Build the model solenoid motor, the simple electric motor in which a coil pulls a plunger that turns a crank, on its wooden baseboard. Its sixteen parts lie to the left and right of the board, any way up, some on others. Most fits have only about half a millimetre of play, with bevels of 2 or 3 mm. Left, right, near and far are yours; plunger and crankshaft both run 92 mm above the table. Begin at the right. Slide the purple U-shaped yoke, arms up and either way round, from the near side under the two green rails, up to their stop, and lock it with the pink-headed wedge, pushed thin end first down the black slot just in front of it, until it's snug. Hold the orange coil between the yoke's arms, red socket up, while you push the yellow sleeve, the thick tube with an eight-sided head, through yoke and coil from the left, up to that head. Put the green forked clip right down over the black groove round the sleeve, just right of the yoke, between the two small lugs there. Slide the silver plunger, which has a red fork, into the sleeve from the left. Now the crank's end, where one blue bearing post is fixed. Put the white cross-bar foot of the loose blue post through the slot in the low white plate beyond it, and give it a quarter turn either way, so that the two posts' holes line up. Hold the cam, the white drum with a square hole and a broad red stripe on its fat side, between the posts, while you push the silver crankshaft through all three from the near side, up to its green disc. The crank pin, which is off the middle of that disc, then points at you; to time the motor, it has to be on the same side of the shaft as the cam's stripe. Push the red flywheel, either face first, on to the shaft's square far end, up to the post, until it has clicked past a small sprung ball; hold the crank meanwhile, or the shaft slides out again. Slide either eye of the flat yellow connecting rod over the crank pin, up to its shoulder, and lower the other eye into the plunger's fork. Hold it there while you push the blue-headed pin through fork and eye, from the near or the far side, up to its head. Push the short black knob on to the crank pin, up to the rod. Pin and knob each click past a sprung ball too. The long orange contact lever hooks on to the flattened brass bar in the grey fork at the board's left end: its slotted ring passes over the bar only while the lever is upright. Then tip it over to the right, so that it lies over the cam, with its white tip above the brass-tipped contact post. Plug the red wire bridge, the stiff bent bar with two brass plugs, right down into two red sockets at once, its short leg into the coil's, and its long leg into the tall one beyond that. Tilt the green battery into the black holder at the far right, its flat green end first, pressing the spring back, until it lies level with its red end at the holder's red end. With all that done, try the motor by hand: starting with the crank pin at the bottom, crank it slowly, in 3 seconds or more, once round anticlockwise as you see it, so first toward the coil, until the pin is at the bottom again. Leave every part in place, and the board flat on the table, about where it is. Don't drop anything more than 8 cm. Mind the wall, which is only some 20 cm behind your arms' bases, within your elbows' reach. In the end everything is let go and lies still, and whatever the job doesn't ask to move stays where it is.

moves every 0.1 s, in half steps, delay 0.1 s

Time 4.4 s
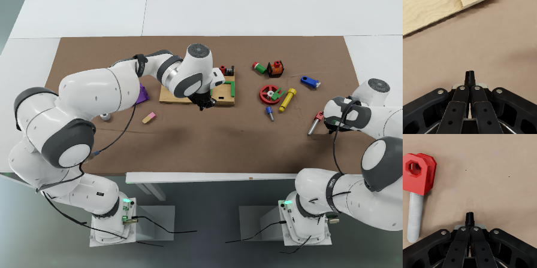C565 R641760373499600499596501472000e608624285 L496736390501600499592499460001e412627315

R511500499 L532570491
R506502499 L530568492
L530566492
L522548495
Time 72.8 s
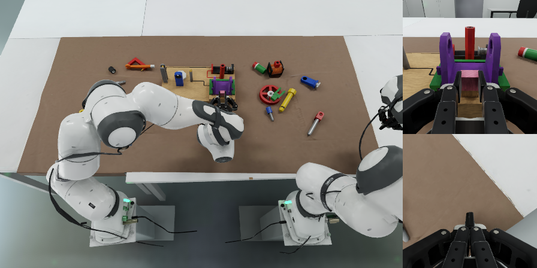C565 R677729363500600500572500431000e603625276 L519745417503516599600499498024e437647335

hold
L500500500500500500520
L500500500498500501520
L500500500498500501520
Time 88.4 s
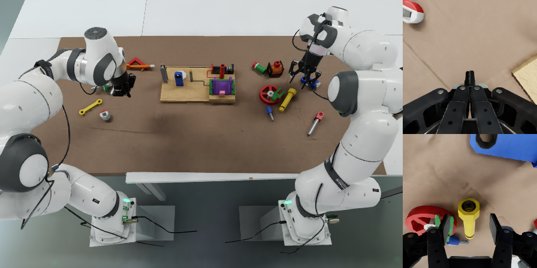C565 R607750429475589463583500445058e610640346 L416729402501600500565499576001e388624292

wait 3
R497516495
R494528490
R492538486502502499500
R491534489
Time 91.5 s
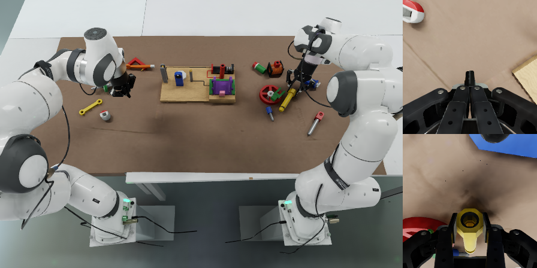C565 R605759426475590464583500444037e610640346 L416729402501600501565499576001e388624291

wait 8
R499474494498496501490
R498448488498492501490
R490432466498476501490
R488424450500460500490
R484428434501448497490
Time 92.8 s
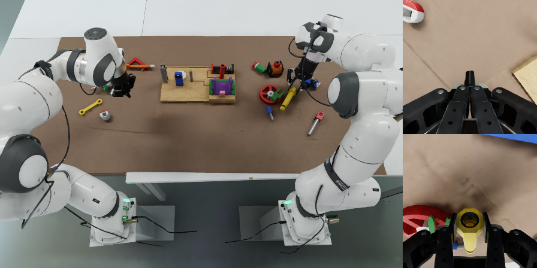C565 R604753424475589462585501448037e609638343 L416729402501600501565499576001e388624291

R484436422500442496490
R479444418499440494490
R478448419499440494490
R474452421499440494490
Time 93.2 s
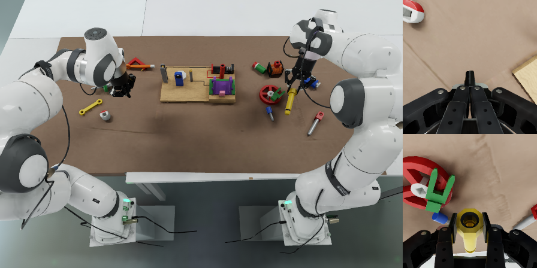C565 R598743414485589458596503471037e606632334 L416729402501600500565499576001e388624292

R472452424501440493490
R468456426502440495490
R465456428502438495490
R461460430501438493490
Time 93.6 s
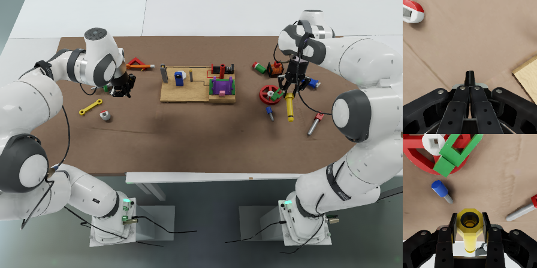C565 R590736404496590456600503498037e603628325 L416729402501600500565499576001e388624292

R459462431501440493490
R478474453501456493490
R476476456502456492490
R474476457501452493490
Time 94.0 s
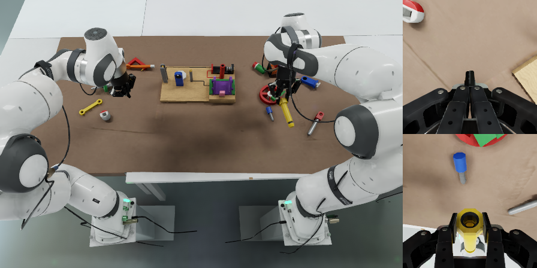C565 R581731394507590457597503523037e601625316 L416729402501600500565499576001e388624292

R482480469501460493490
R472478465502458492490
R464476465502452492490
R475480472502460492490
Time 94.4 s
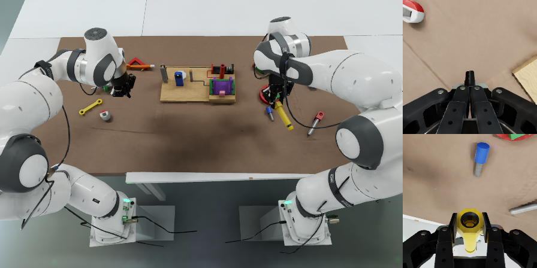C565 R574729388515590459591504541037e600624310 L416729402501600500565499576001e388624292

R467480470502456492490
R462480469502454492490
R474482478502462492490
R464482477502458492490
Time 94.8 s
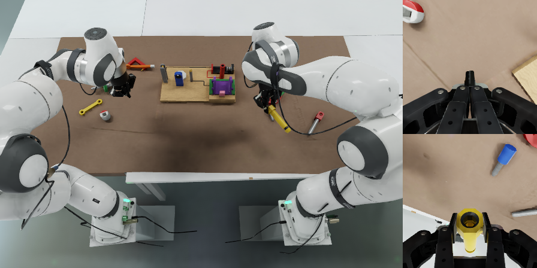C565 R565728382522590463582503558037e598624306 L416729402501600501565499576001e388624292

R457482476503452494490
R470486483503460494490
R460486481503456494490
R454488482505452493490
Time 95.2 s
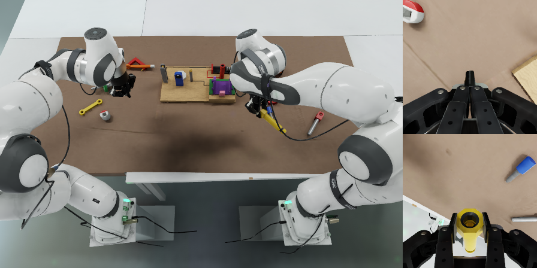C565 R557726377529590468569503572037e597624304 L416729402501600501565499576001e388624292

R465490490505460493490
R454492491505458493490
R444492494506452494490
R456492504504460495490
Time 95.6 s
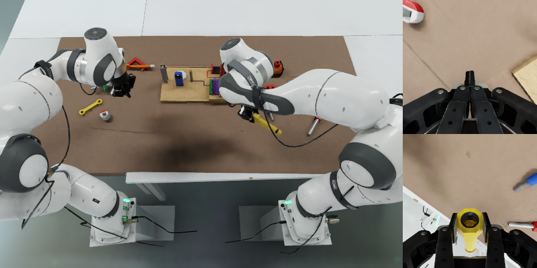C565 R549726372535590474555503584037e596624302 L416729402501600501565499576001e388624292

R443494504504456495490
R432498506504452495490
R443498513504460495490
R432506513504458495490
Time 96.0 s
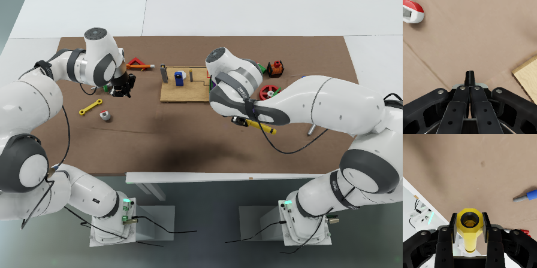C565 R541726368539590482537502593037e595624301 L416729402501600501565499576001e388624292

R421510514503454496490
R434510521503462496490
R424514520503458496490
R416518522501452497490
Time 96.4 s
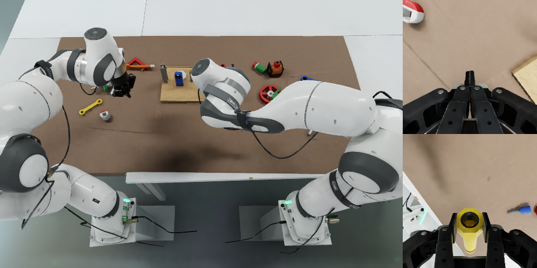C565 R532727365542590491520501598037e592624302 L416729402501600501565499576001e388624292

R433514524501462497490
R423518522501458497490
R415520524503452496490
R403526527503446496490
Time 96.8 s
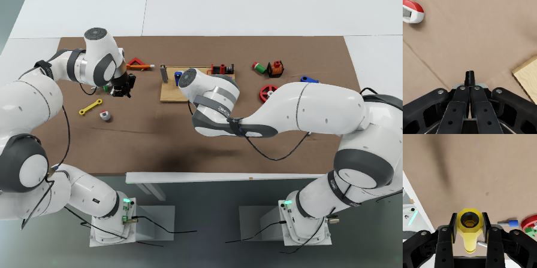C565 R523729364543590499501501600037e589625306 L416729402501600501565499576001e388624292

R395532524503442496490
R392538528501442497490
R392542533499442498490
R396546540499442498490
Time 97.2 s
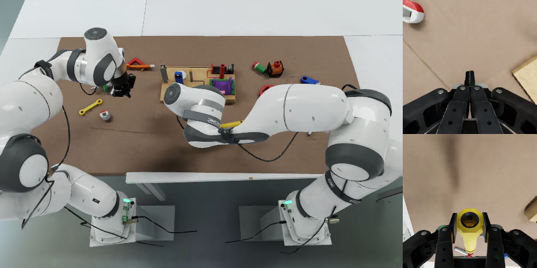C565 R511733364542590512474500596037e584627311 L416729402501600501565499576001e388624292

R398548543501442497490
R400552547501442497490
R403554547502442499490
R410556548500446500490
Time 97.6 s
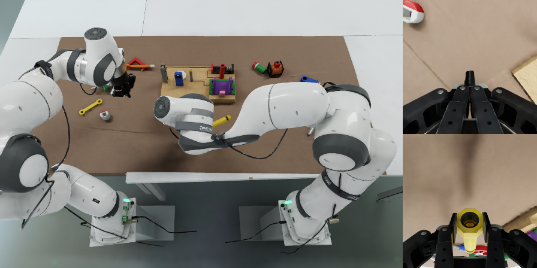C565 R499740367537590523448500585037e578631317 L416729402501600501565499576001e388624292

R421552547500452500490
R435544543500462500490
R450540537502472499490
R458536532502480499490
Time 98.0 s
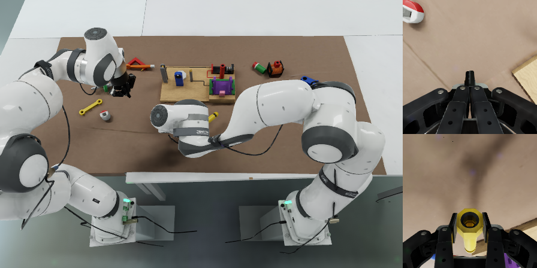C565 R491748371531590530431500572037e574634322 L416729402501600501565499576001e388624292

R465532528502486499490
R469528526502490499490
R471524525503492501490
R473524526504494500490
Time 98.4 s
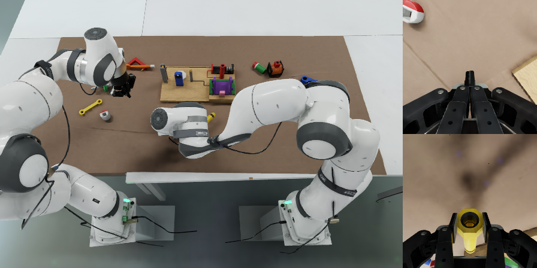C565 R489753371530590531427501568037e572636325 L416729402501600501565499576001e388624292

R475524525504494500490
R475524525504496500490
R475522525
R475516525
